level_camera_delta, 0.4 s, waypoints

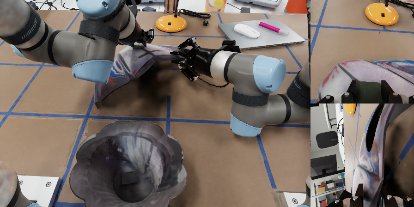R 61 394 572, -61 34 71, 13 93 -34, 22. L -57 373 620, 18 71 68, 98 -14 -11, 38. Camera 481, -1 73 68, 100 1 0

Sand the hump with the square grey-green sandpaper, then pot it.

R501502499499500500478 L514500509492498511463
